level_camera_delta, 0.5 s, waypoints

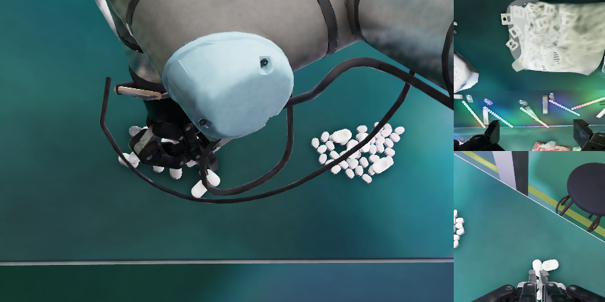R 44 776 204, 21 93 -31, -82 0 -57, 7. L -320 372 276, 0 88 47, -100 0 -1, 87. Camera 790, 8 96 27, 100 -9 0

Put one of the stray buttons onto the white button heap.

R508479502504516498493
